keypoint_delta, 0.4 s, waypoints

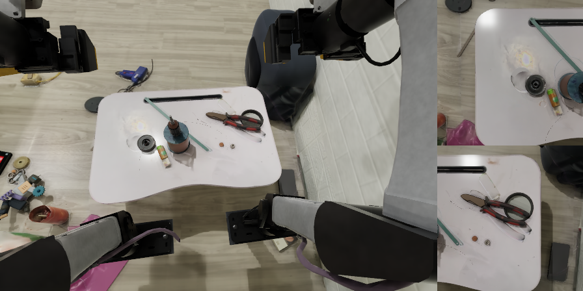R 169 276 316, -9 88 46, 99 2 14, 94. L -253 276 264, -5 88 47, 99 -1 12, 94. Camera 650, 6 91 41, 100 -7 0

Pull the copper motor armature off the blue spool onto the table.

R494535493481487497474491527 L507522509465499494548498511
